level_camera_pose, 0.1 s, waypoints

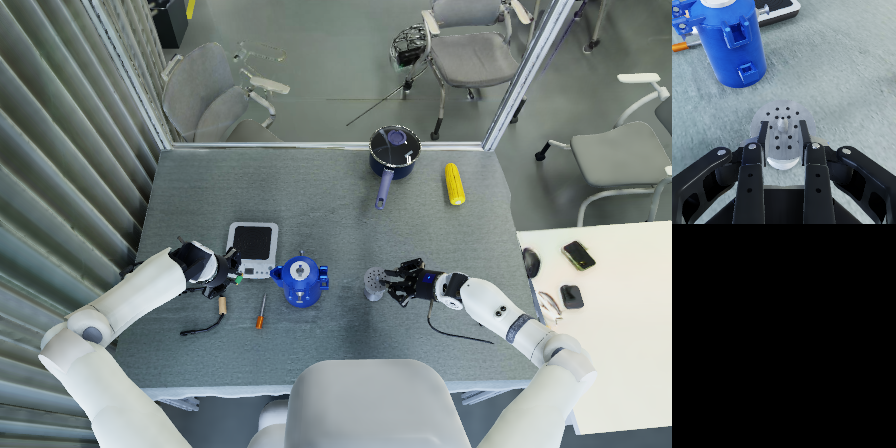R 151 1071 419, -70 61 38, 47 0 88, 29. L -245 1036 406, 19 95 24, -50 30 -81, 20. Camera 1211, 1 88 48, 100 -1 0
R538768355430561538547500588029 L439759352519595524450530419020

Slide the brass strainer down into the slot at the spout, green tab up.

R538768355431561539549500587029 L449755356526595517462526411000
